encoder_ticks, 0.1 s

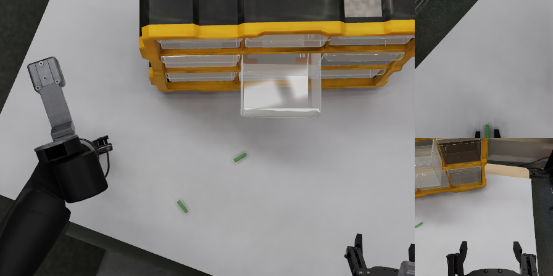R joints -60 11 2 -127 6 12 3, 251 -214 172, 79 13 -60, 16 -99 -1, 70. L joints 23 11 6 -102 -69 36 63, 253 277 25, 19 17 -97, 64 -77 -1, 21. Camera 166 27 1127, 16 6 -99, 34 -94 0
1363,2178,2071,606,2113,2188,2080,70,2305,2169,2114,886,1265,2454,2762,21

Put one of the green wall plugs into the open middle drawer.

1363,2178,2071,606,2113,2188,2080,70,2295,2173,2118,916,1272,2444,2739,22
